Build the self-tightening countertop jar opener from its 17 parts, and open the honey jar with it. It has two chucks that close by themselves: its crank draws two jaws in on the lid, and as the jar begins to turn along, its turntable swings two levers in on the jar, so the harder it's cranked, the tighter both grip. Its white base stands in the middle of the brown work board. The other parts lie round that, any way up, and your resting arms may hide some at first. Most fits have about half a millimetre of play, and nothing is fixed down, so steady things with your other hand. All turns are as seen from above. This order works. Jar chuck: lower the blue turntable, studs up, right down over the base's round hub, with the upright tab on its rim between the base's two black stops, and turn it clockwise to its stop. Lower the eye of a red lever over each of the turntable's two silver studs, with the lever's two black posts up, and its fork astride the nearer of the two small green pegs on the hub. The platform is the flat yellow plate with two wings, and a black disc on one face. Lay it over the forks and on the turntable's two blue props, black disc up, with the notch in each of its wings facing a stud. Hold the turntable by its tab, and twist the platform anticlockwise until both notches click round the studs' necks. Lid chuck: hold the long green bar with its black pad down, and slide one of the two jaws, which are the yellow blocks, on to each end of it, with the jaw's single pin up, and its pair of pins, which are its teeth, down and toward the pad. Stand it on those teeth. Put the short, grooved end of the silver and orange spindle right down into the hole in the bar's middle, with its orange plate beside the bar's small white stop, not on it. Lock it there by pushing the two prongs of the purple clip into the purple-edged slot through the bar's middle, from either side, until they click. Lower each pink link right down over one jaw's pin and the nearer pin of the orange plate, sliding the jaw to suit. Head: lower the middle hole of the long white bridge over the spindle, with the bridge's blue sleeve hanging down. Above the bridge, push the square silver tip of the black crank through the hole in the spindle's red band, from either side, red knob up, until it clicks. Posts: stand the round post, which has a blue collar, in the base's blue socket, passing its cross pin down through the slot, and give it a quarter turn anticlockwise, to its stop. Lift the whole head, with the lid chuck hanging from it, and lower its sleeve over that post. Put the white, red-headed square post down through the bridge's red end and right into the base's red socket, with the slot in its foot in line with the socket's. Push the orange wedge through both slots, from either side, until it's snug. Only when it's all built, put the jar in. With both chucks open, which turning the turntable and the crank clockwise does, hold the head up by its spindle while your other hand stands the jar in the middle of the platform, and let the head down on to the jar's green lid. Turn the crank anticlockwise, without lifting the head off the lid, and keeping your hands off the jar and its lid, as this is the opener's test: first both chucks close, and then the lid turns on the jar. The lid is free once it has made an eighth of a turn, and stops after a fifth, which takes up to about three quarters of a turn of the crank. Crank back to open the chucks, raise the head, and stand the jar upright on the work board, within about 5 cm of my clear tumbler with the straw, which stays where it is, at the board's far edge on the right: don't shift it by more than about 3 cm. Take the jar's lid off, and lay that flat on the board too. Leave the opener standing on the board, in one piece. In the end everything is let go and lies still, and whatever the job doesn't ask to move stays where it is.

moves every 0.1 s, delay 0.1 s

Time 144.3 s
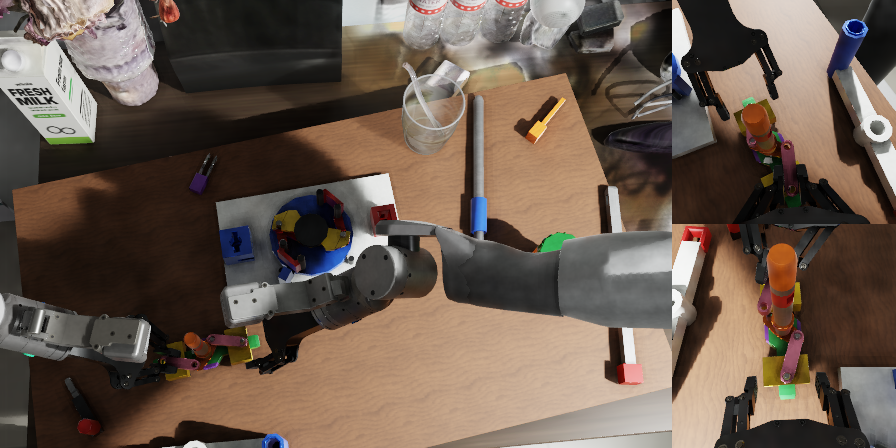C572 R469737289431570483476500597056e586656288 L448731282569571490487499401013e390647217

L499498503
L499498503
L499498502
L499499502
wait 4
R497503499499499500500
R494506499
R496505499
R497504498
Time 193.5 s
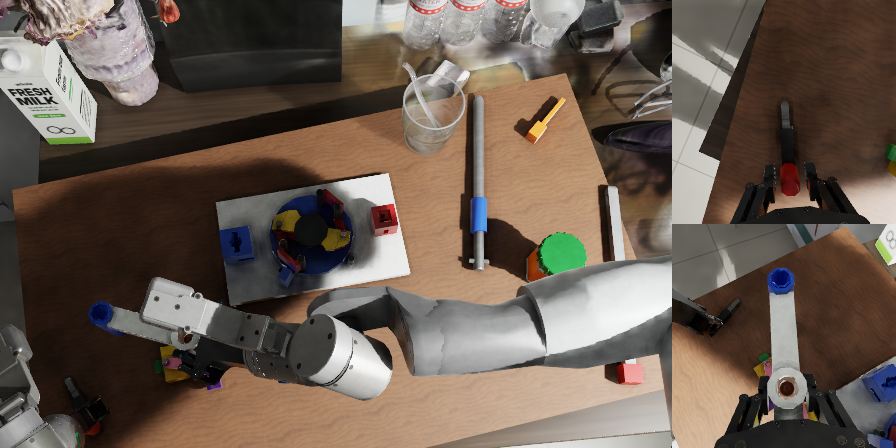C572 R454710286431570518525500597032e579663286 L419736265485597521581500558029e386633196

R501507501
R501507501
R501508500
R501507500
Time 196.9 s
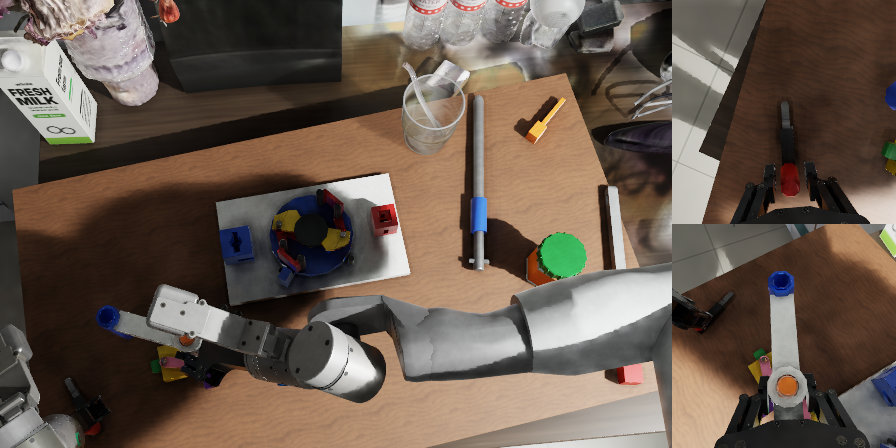C572 R453719287431570519526499597032e578666285 L419736265485597521581500558029e386633196

R502510498
R502508498
R501508498
R501508499
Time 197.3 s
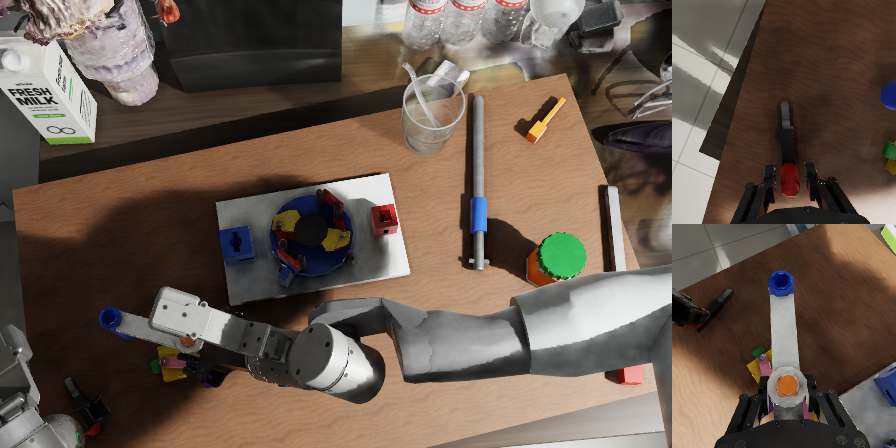C572 R453721287431570519526499597032e578666284 L419736265485597521581500558029e386633196

R501509498
R501507498
R501507498
R501508498
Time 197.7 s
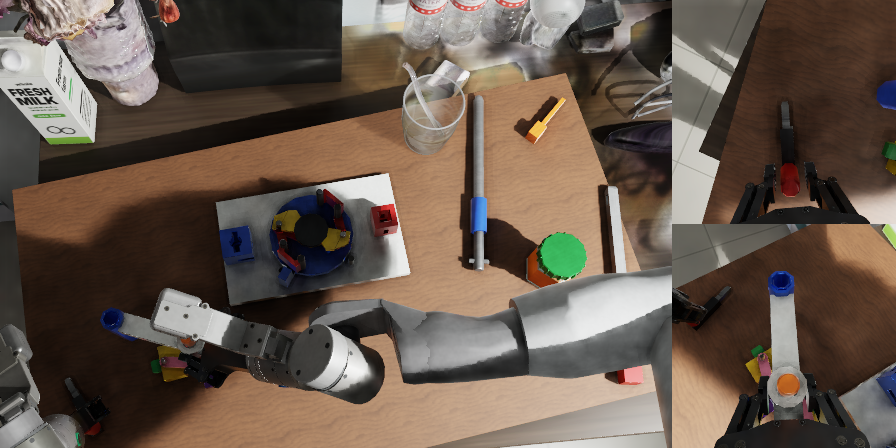C572 R453723287431570519526499597032e578667284 L419736265485597521581500558029e386633196

R501510498
R501507498
R500507498
R500508498
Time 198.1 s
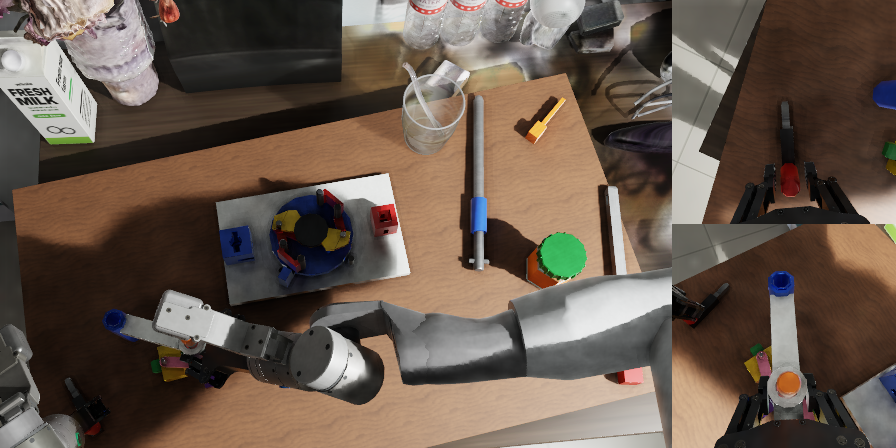C572 R453725287431570519526499597032e578667284 L419736265485597521581500558029e386633196

R501509498
R501507498
R501504498e501505496
R501503498e501505496
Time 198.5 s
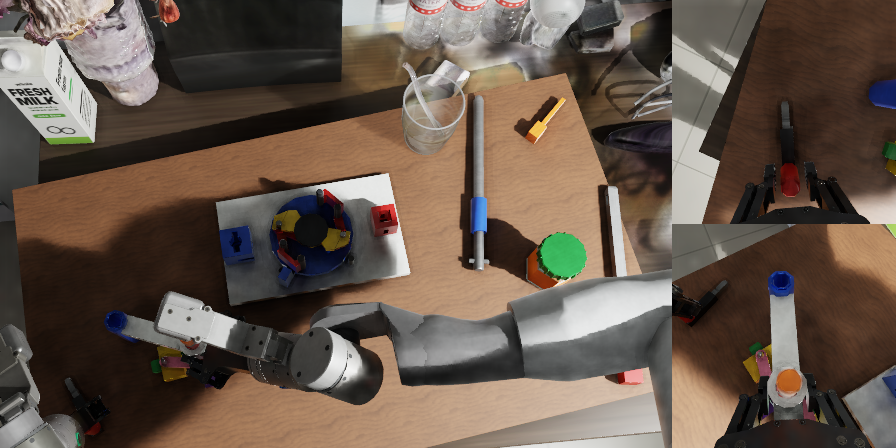C572 R453727287431570519526499597032e578668283 L419736265485597521581500558029e386633196

R501502498
hold
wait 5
L499507501
L498513502499501500500
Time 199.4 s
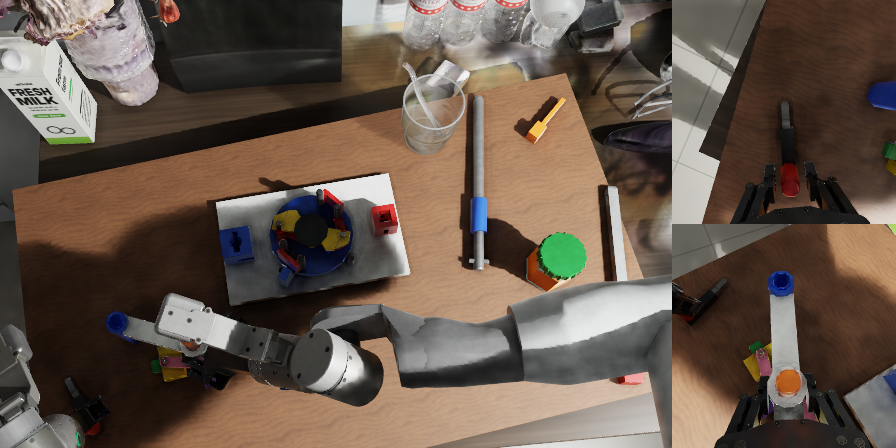C572 R453728287431570519526499597032e578669282 L418737265485597521581500559029e386634197

L500513500
L500510501
L500509501
L500508501
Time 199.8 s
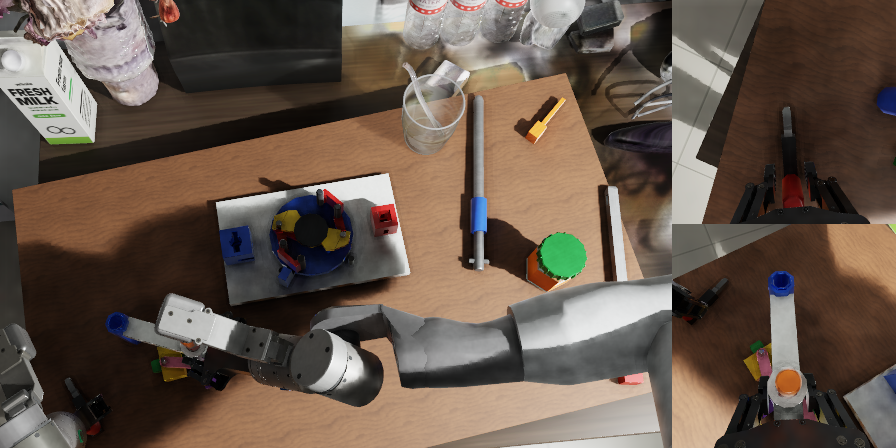C572 R453728287431570519526499597032e578669282 L418741266485597521581500558029e386634199

L500508501
L500507501
L500507501
L501506501
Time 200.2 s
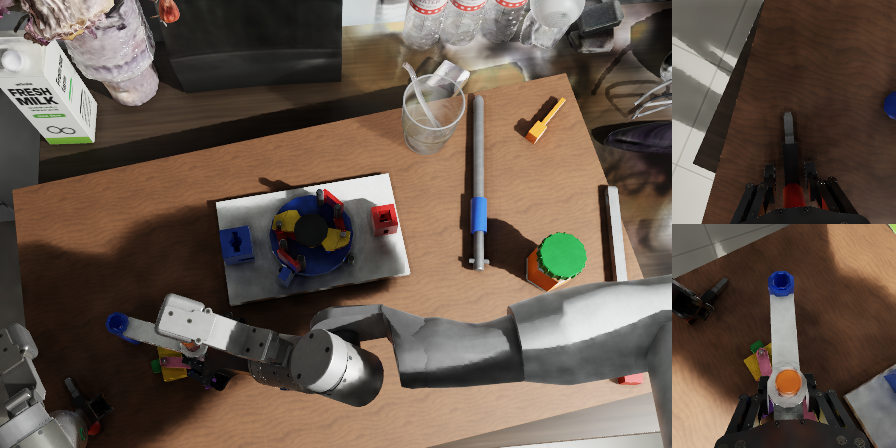C572 R453728287431570519526499597032e578669282 L417744267485597521581500558029e386635201

L501504500500501500472
L501503500500501500472
L501501500500501500484
L501501499500500500488
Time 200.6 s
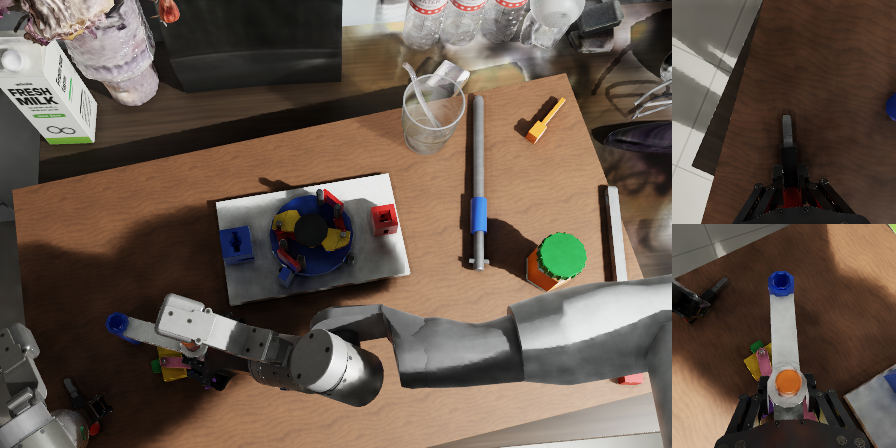C572 R453728287431570519526499597032e578669282 L417745267485597521582500558014e386635201

L501501499500500500488
L502501499500500500488
L502501499
L502501499
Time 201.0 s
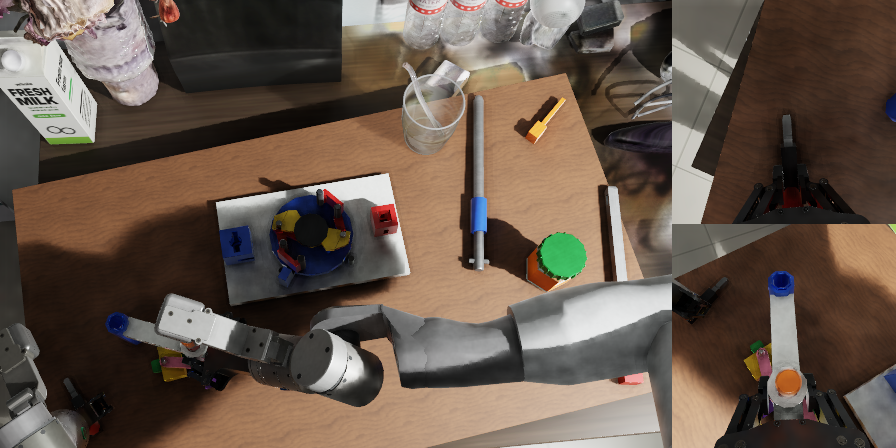C572 R453728287431570519526499597032e578669282 L417745267485597521581500558014e386635201

L502501499
L502501499
L501501499
L501501499
L502501499
L502501499
R500500500500500500518 L501493499
R500500500500500500518 L501484499
R505494499500500500514 L503469503500507499490
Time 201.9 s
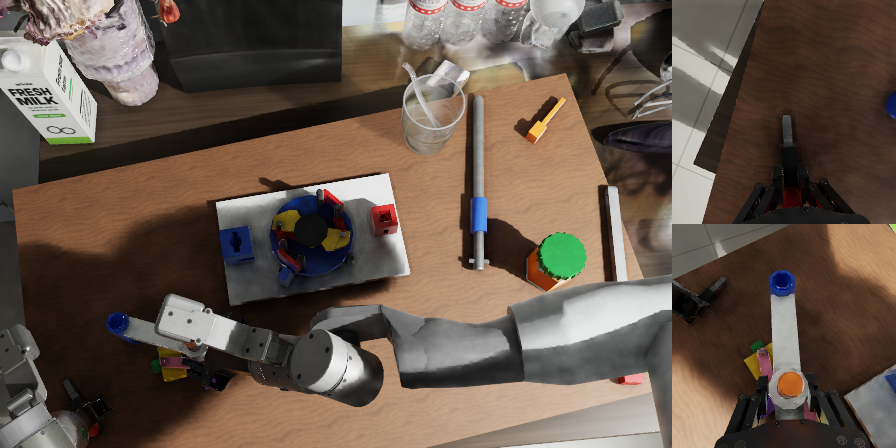C572 R453728286431570519526499597040e579669282 L417743266485597520582501558014e386635200

R510489498 L505460506500514499490
R517481498500499502500 L510458512501522499490
R521476497501498504500 L515461516502529499490
R517479501502495515480 L517468519502531499490
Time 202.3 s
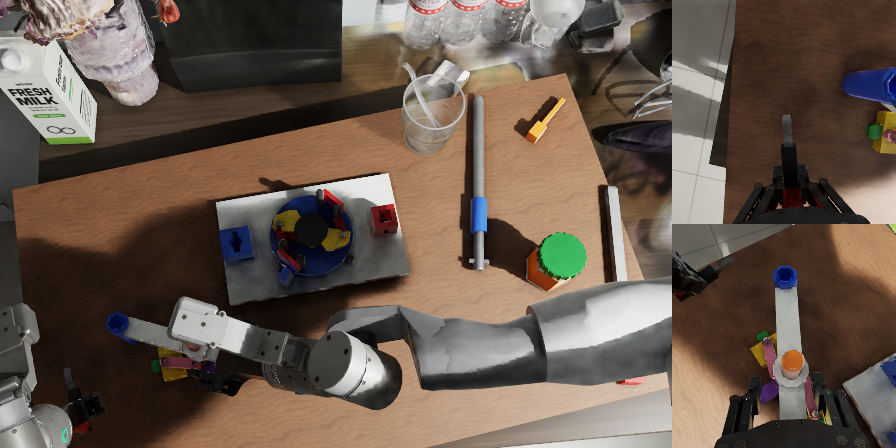C572 R458723284430569517524501597048e585667282 L420729268492597522594500535014e386632194

R511483503503491524480 L517476518502531500490
R514496505503490524486 L516483518502532500490
R511498506503490524500e524508480 L517488517501531499490
R509501507503491524500e511516481 L513494514500526499490
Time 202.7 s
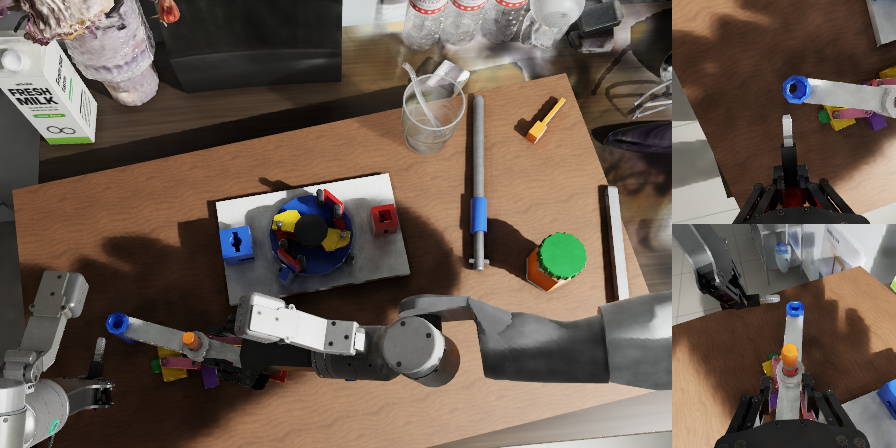C572 R461715284411544509512503599029e598664279 L426721274502597525600499493014e386631195

R506500508502491525500 L510498511500522500490
R500502507502492521500 L506501506500515500490e500505507
R495503507502494517500 L504503503500510500490e500505504
R489502503501497510500 L502503500499505499490
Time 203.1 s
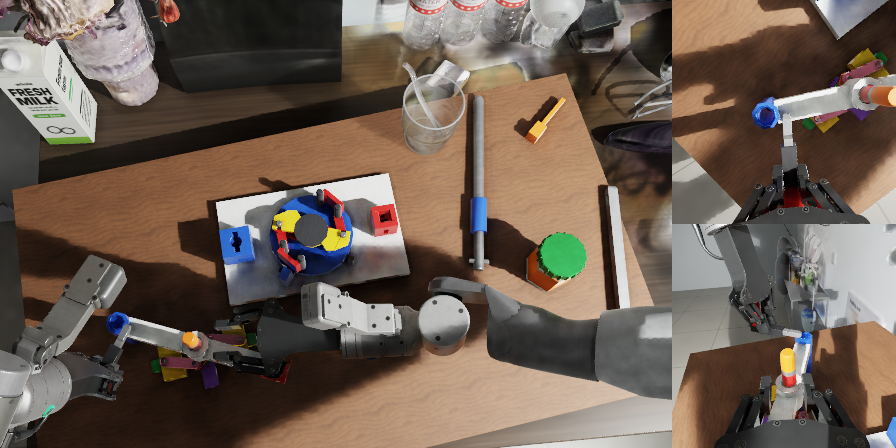C572 R462713286400507494494502600029e598671273 L430720279511597524592499460014e386631199

R486503503500500503500
R490500501
R497500503
R500500503
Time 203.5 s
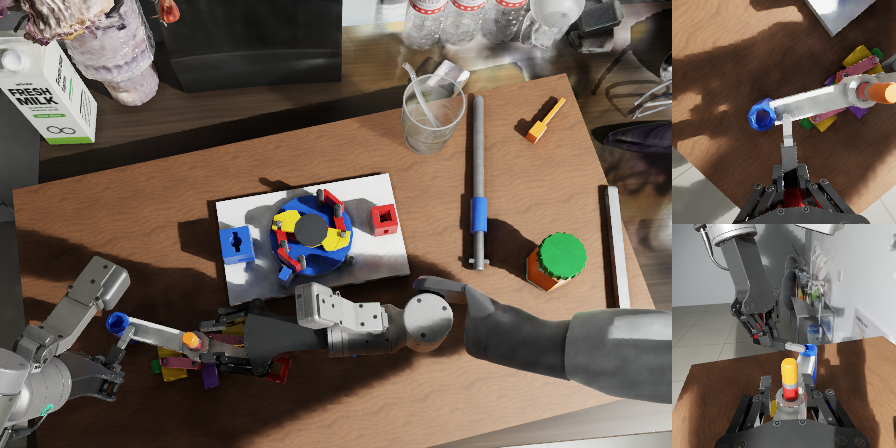C572 R459714286400501492492502600029e592675273 L430720279512597522591498458014e386631199

R500499502
R500499502
R500499502
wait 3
L505499496
L510499491501501501490
L519497483
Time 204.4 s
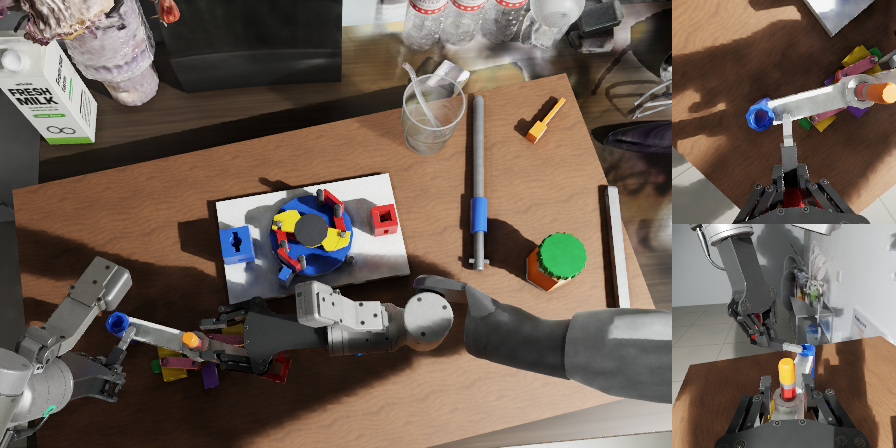C572 R459714286400501492492502600029e592675273 L431720278512597523591499458014e386632199

L525497477
L529498477500502499490
L531500479
L524503490
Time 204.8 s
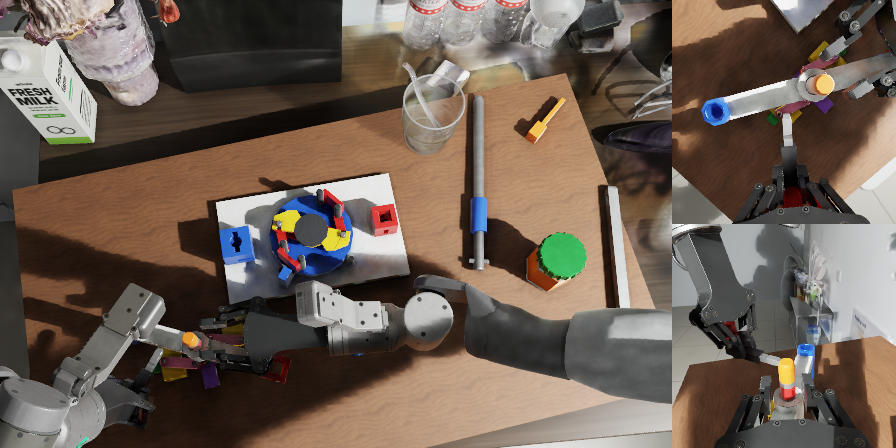C572 R459714286400501492492502600029e592675273 L441719271512597524590500457014e386632199

L517506500
L508505503
L502503500
hold
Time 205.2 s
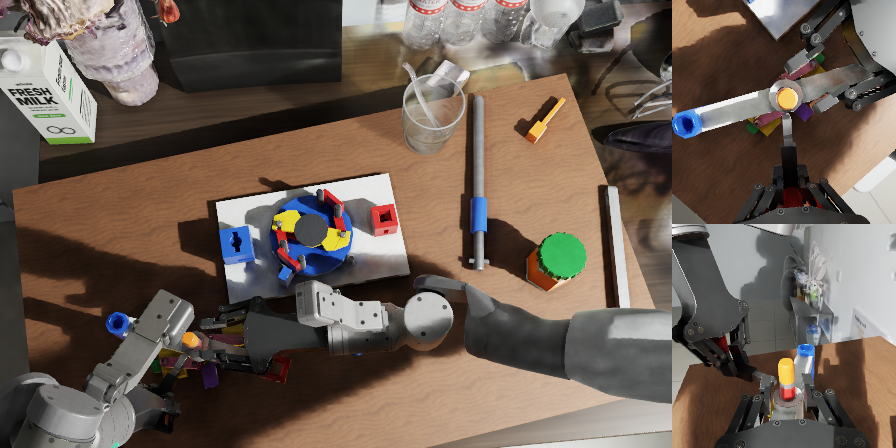C572 R459714286400501492492502600029e592675273 L447720271512596523590499455014e386632203

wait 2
R495501500
R491501500501500501500
R492500499
R493500499
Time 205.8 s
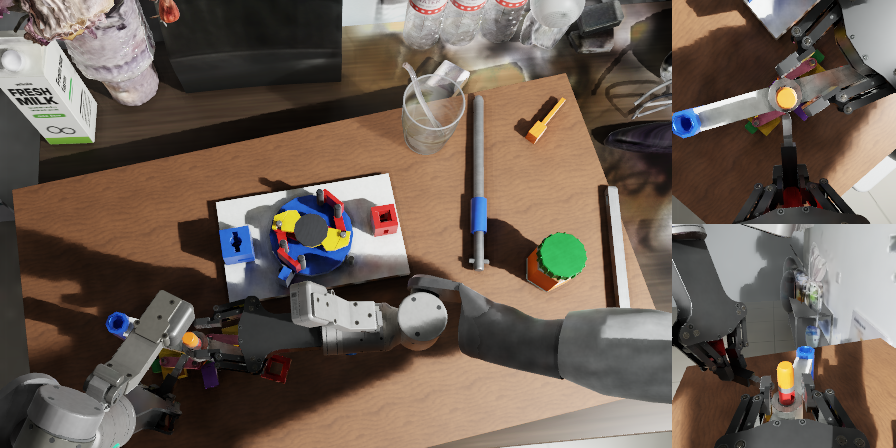C572 R457714286400500492492501600029e590676273 L447721270512597523590499456014e386632203

R493501499500501500500
R493501498
R495501498
R495502498
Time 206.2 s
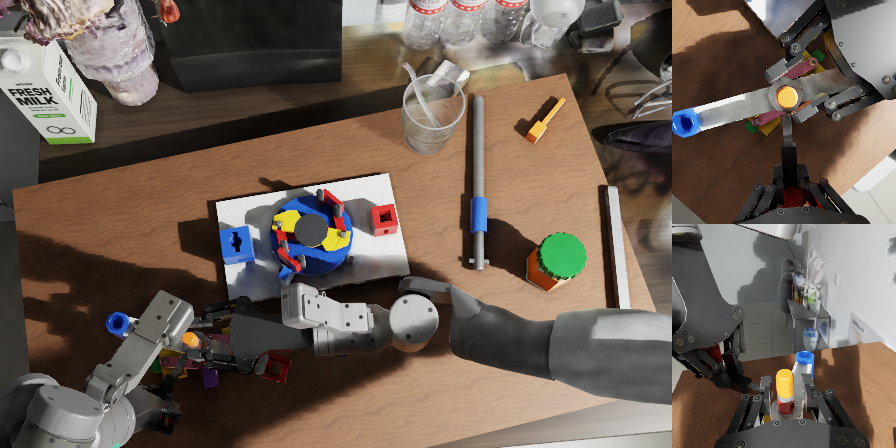C572 R454714286400500493493500600029e588676273 L447721270512597523590499456014e386632203

R494502499
R494501499
R496501499500500500478
R498500499500500500478
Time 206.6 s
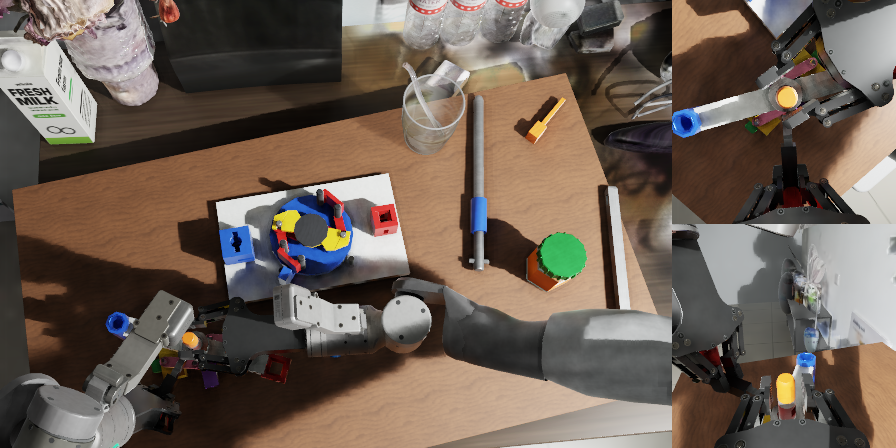C572 R452714286400500493493500600025e587677273 L447721270512597523590499456014e386632203

R499500499500500500487
R500500499500500500491
R500500499500500500491
R500500499500500500491
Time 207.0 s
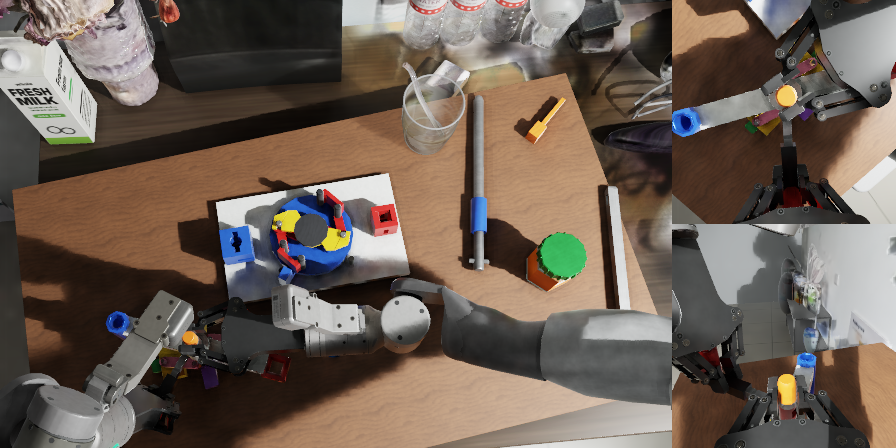C572 R452714286400500494494500600016e587677273 L447721270512597523590499456014e386632203

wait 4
L501500502500501501490
L503500505
L504500505
L503499505
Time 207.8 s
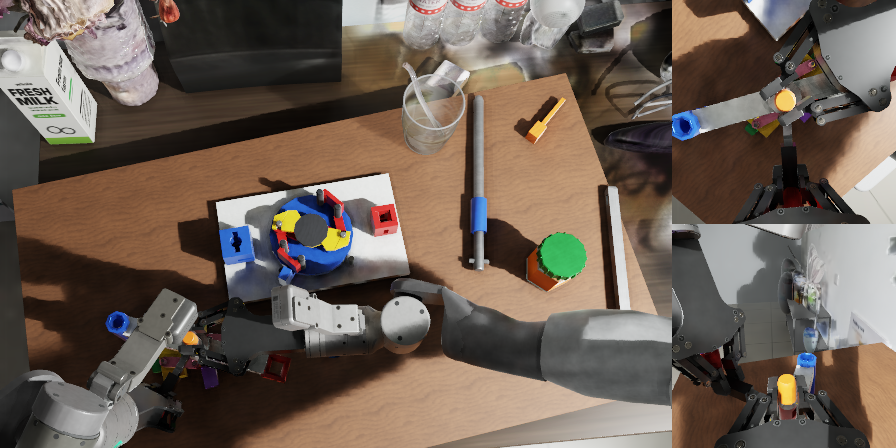C572 R452714286400500494494500600016e587677273 L448721271512597523589500455014e386633205

L502499505
L502499505
L502499505
L502499505
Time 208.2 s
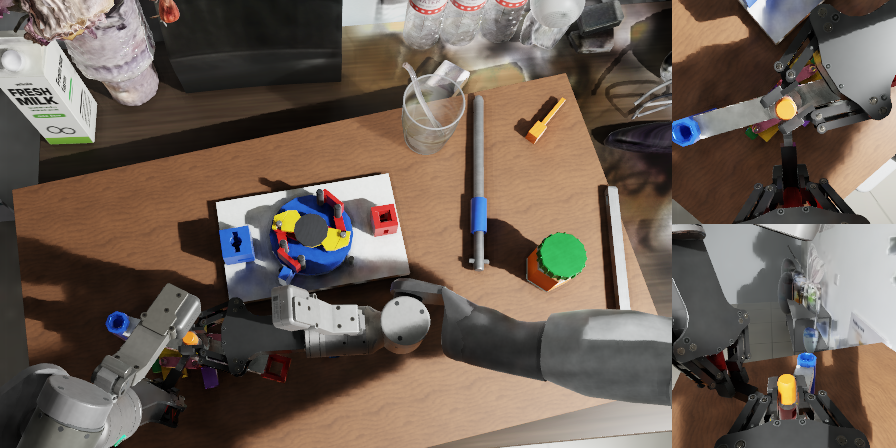C572 R452714286400500494494500600016e587677273 L448721272512597523589500455014e386633206

L502498505
L502498505e501494508
L502499504e501494507
L501499502
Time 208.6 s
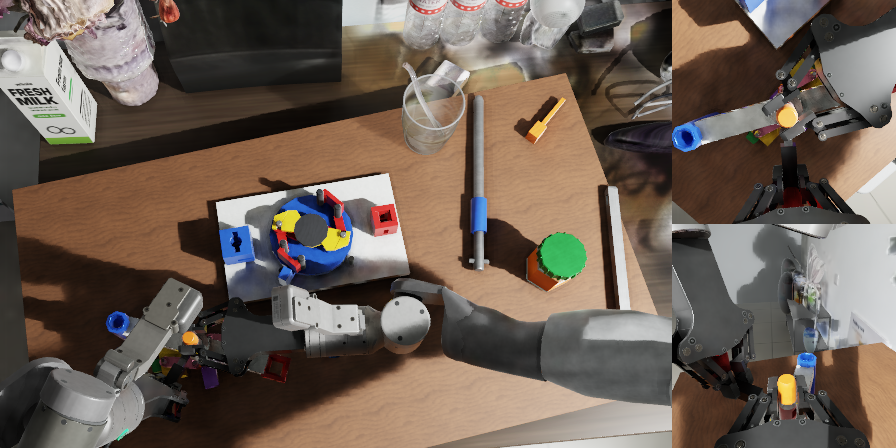C572 R452714286400500494494500600016e587677273 L449721274512597523589500455014e386632208

hold
hold
hold
L502499503
L503499506
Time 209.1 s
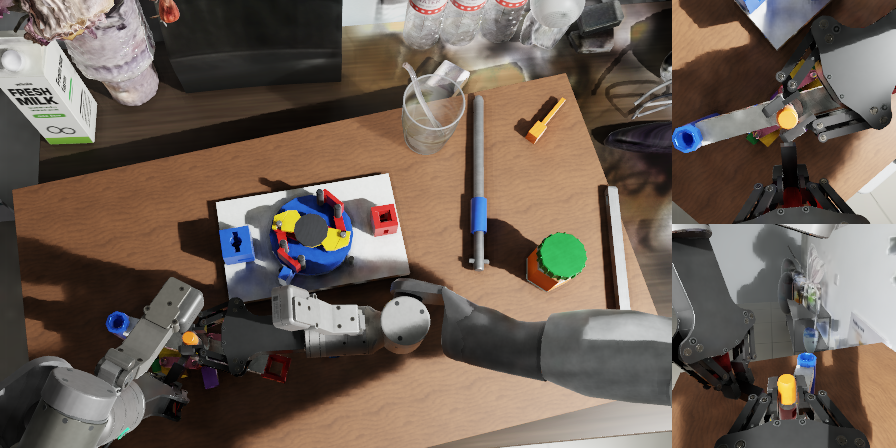C572 R452714286400500494494500600016e587677273 L449721274512597523589500455014e386631209

L503500506
L504500506
L504499506
L503499505
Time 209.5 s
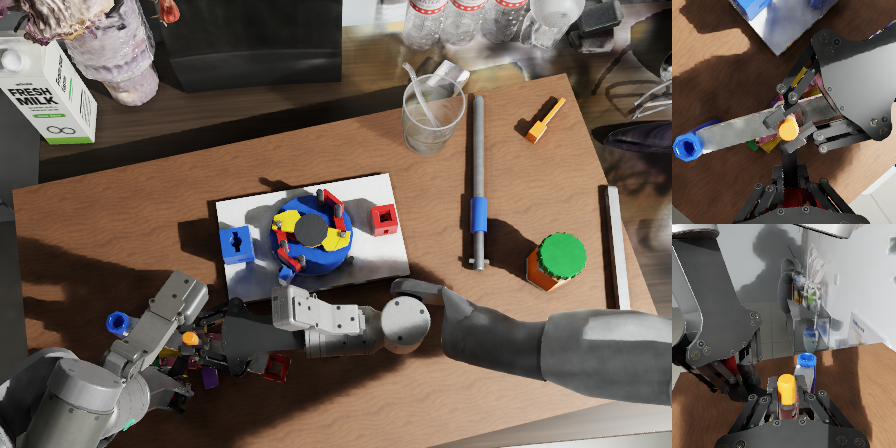C572 R452714286400500494494500600016e587677273 L450721276511597523589500455014e387631212

L503499506
L504500507
L503500506
L503499504e502494507
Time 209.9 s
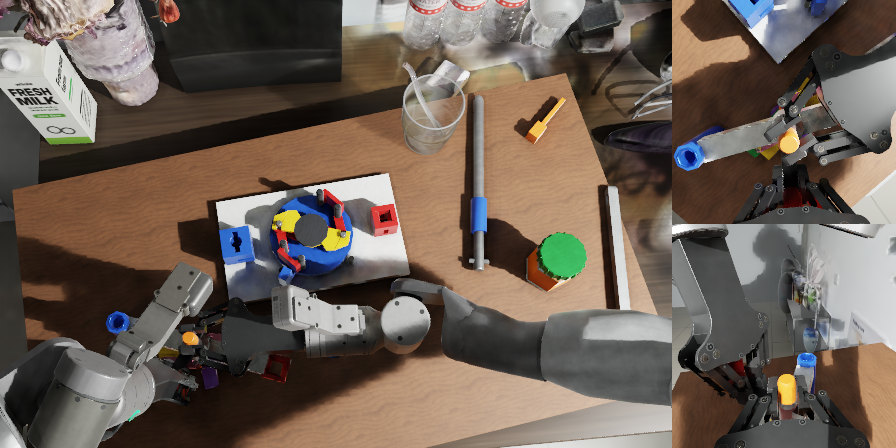C572 R452714286400500494494500600016e587677273 L451721278512597523589500455014e388631214

L502499504e502493507
L502500504
L503499505
L503499506
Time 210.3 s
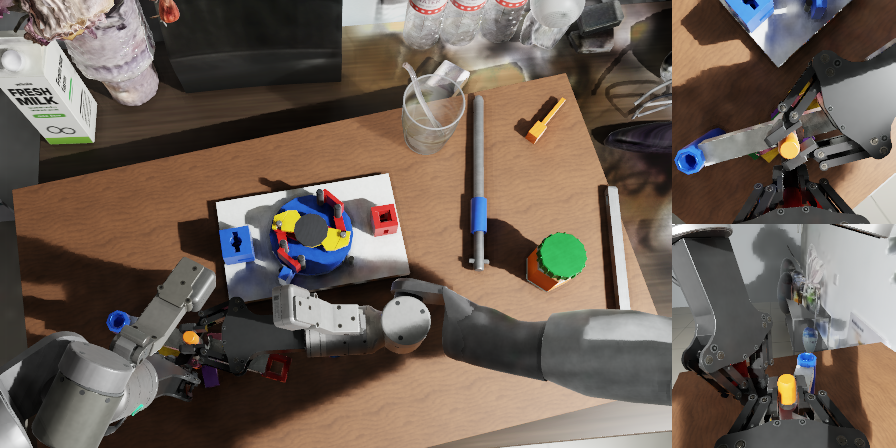C572 R452714286400500494494500600016e587677273 L451721279511597522589500455014e388629216

R499500498 L500500500
R498500497 L500500500
R498500497
R499500497
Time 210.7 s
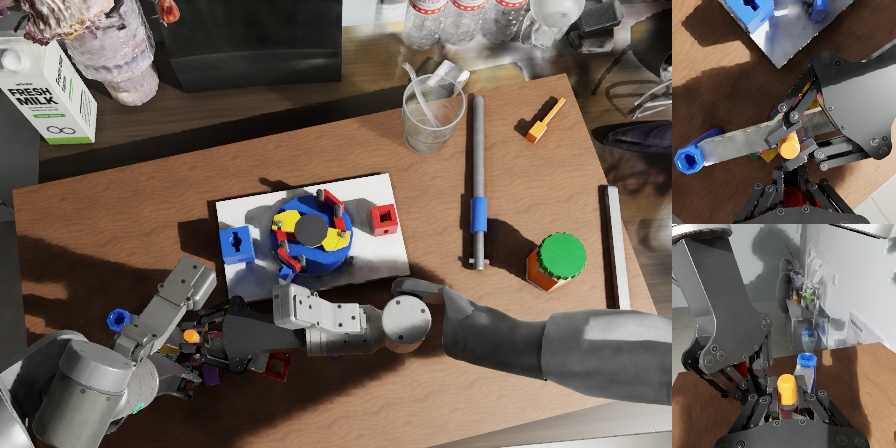C572 R452714287400500494494500600016e587677273 L451721279511597523589500455014e388629217

R499500498
R499500498 L499500498
R499500498 L498500496
L498500497
hold
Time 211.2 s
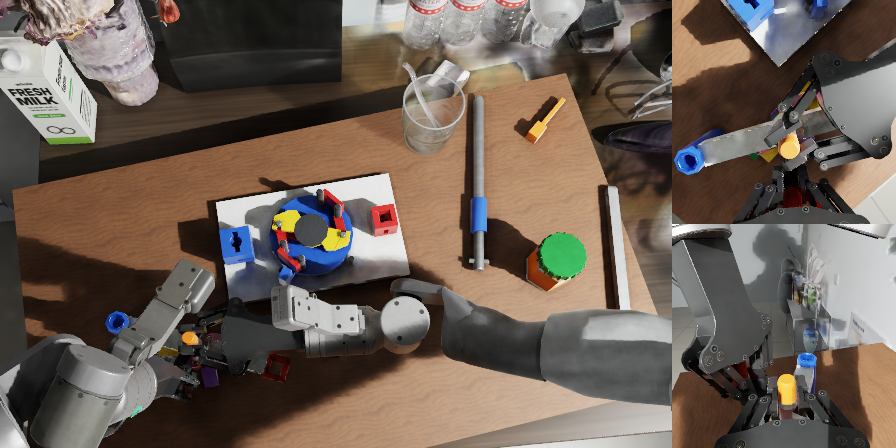C572 R452714286400500494494500600016e587677273 L451721279512597523589500455014e388629216

hold
hold
L499500498
L498500496
L498500495
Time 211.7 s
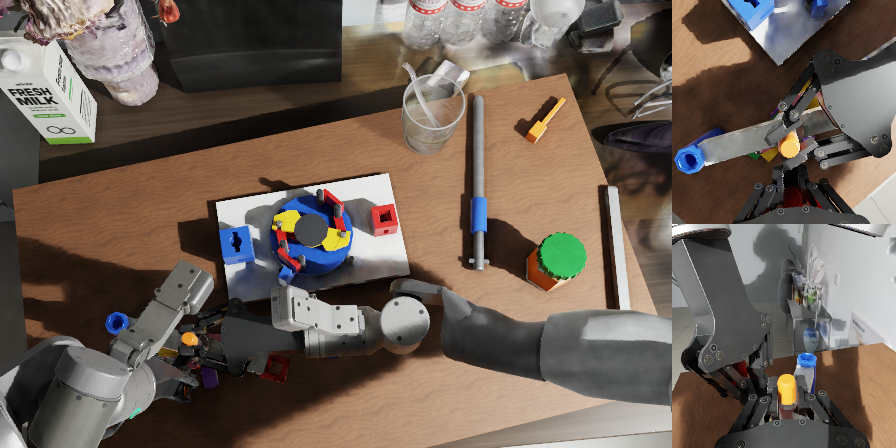C572 R452714286400500493493500600016e587677273 L451721278512597523589500455014e388629215

L497500495
R501501503 L498500497
R501501503 L499500498
R501500502
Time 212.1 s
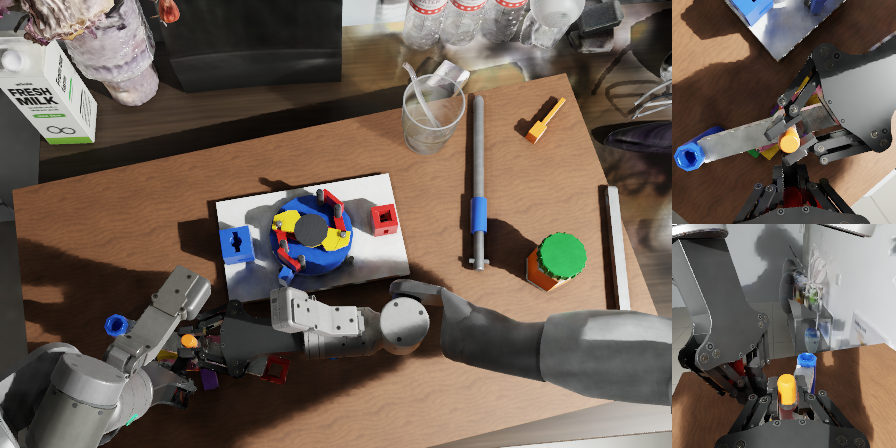C572 R452714285400500493493500600016e587677273 L450721277512597523589500455014e387629213

R501500502
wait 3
L500500501
L500500502
L501500502
L501500503
L502500504
L502500505e503496509
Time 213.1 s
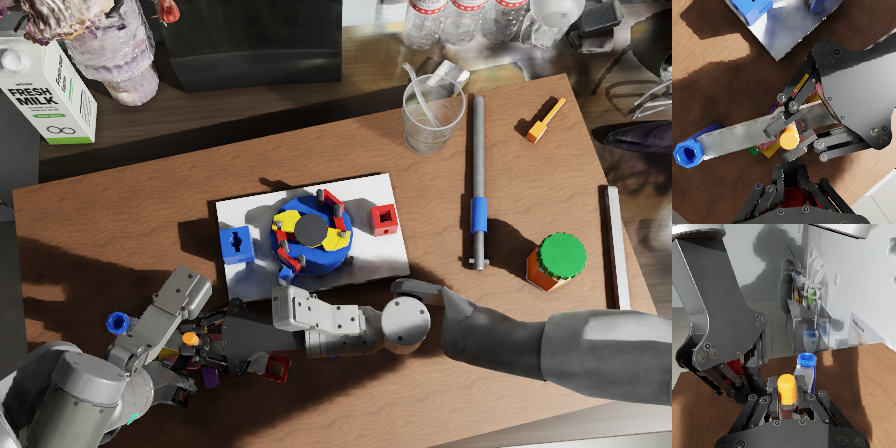C572 R452714286400500494494500600016e587677273 L451721277512597523589500455014e387629214

L502500505e503495509
L502500504
L502500504
L502500504
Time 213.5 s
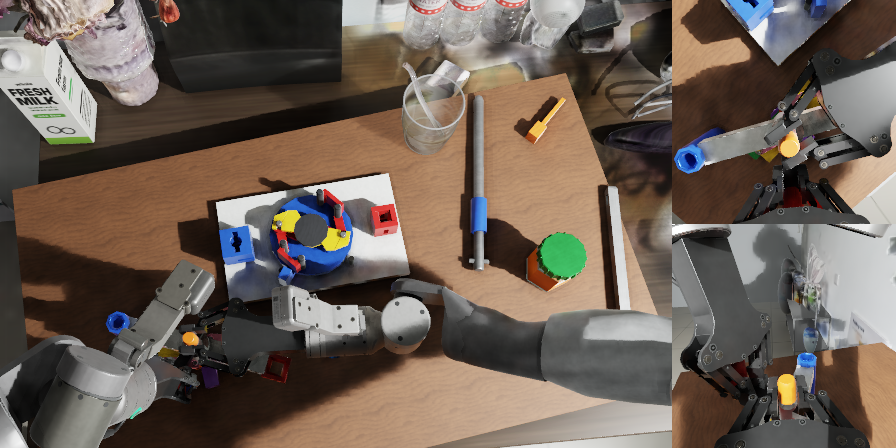C572 R452714286400500494494500600016e587677273 L451721278512597523589500455014e388628216

L501500503
L501500503
L501500503
L501500502
L500500500
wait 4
L500500500
L499500499
hold
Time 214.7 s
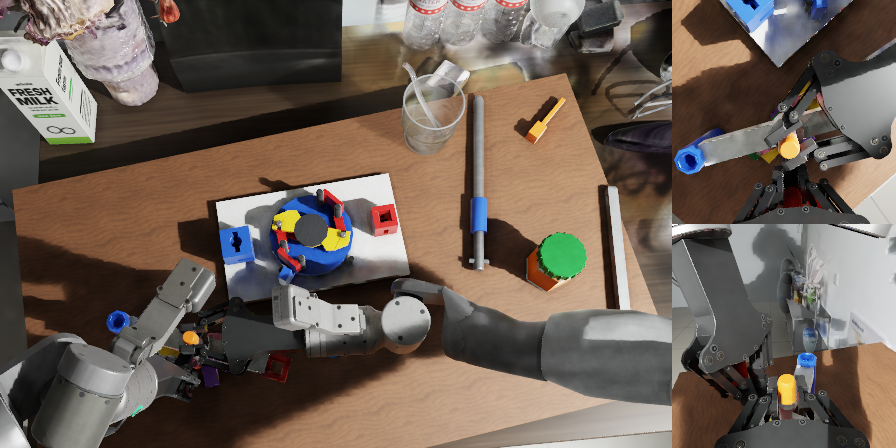C572 R452714286400500494494500600016e587677273 L451721279512597523589500455014e388628217

hold
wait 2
L500500499500500500517
L500500499500500500517
L500500500500500500514
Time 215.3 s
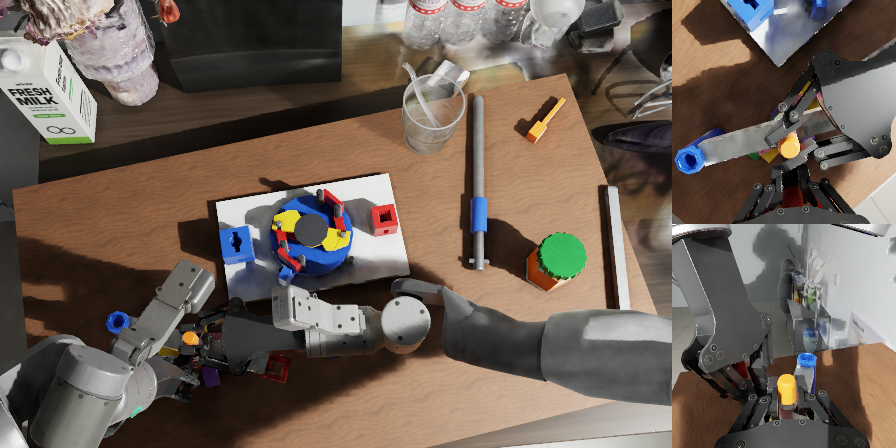C572 R452714286400500494494500600016e587677273 L451721279512597523589500455021e388628216

hold
hold
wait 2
L499493498
L498485496
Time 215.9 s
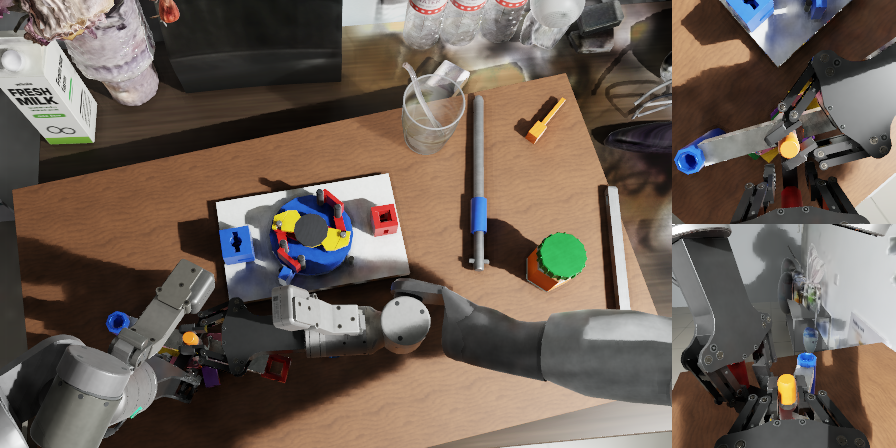C572 R452714286400500494494500600016e587677273 L451720279512597523589500455030e388628215

L497472494
L496462493
R500500500500500500514 L482462509508507495500
R500500500500500500513 L469466525515514489500
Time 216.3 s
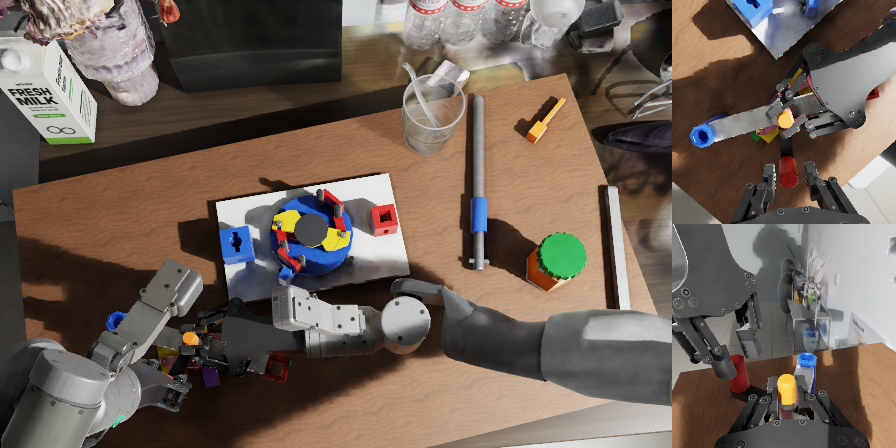C572 R452714286400500494494500600017e587677273 L450709277513596524588500453030e387626209

R508501501500500500510 L455482535516515486500e496512443
R516501501 L446492544517518484500e499509459
R527503504503498496500 L443500543517519485500e500507475
R532503505506495493500 L442506536515520488500e500505489
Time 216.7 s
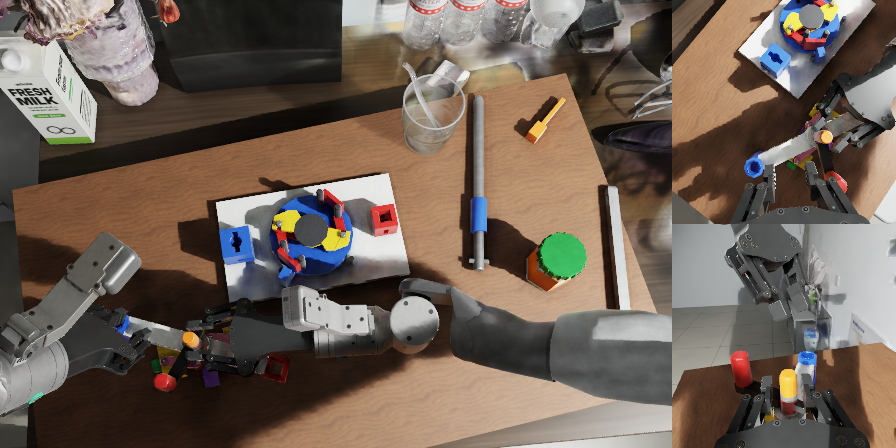C572 R456714285400500492492499600027e590675274 L440702290533585540579498439030e386628195

R542504518512490488500 L454510521510516492500
R549504525517486484500 L472510509505507495500
R554504537519486482500e523467510 L492504504502503497500
R555504538519485482500e517472507 L498503500
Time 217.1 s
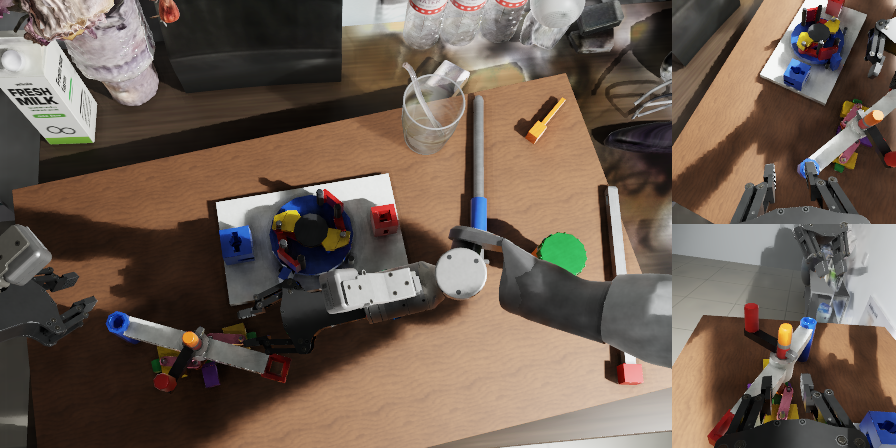C572 R473716291405521476473484595027e599665277 L426703298550575544566500425030e386629193

R555503543519487483500
R555503544519487483500
R555503543518486484500
R555504542518486484500
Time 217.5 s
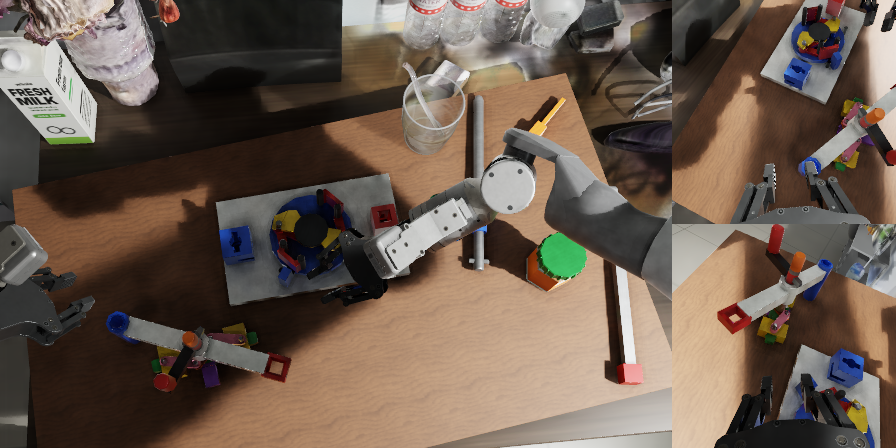C572 R495719305421550465446470579027e603654281 L425704298550575544566500425030e386629193

R554505542518486483500
R553505542518486483500e495485509
R552505541519486483500e494486508
R551505541518486484500
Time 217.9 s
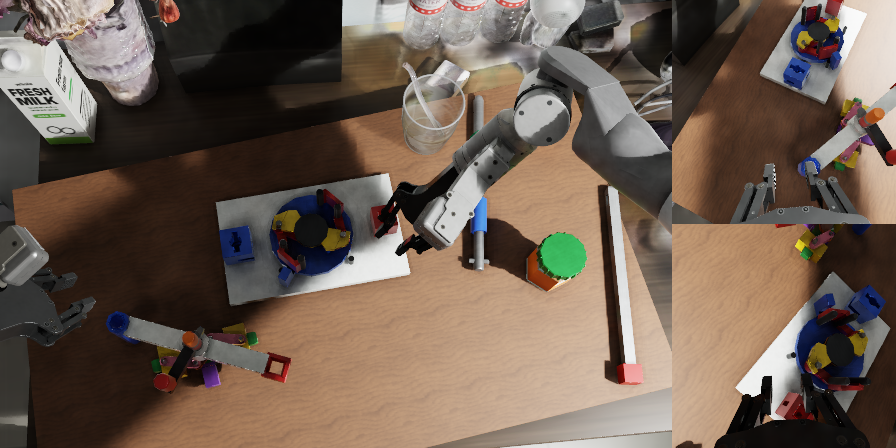C572 R518722321445576466423468555027e601647285 L425704298550575544566500425030e386629193

R550506539518485484500
R550508537518485483500
R545509534518485483500
R541511532518485484500
